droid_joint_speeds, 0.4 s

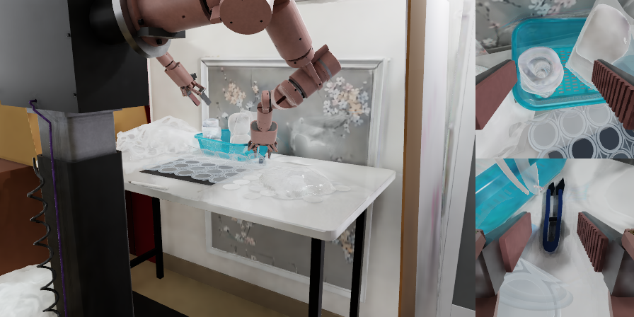R joints -42 83 52 -47 36 34 7, 639 -82 33, 63 40 -67, 50 -87 -4, 43. L joints -131 -90 121 -92 -11 82 -38, 631 184 207, 60 -28 -75, -30 -95 12, 68. Camera -573 -794 358, 80 55 -24, 56 -83 -1

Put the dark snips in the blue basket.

[0.00, 0.01, 0.00, 0.03, 0.01, -0.03, -0.02, 0.47, 0.00, 0.00, 0.00, 0.00, 0.00, 0.00, 0.00, 0.17]
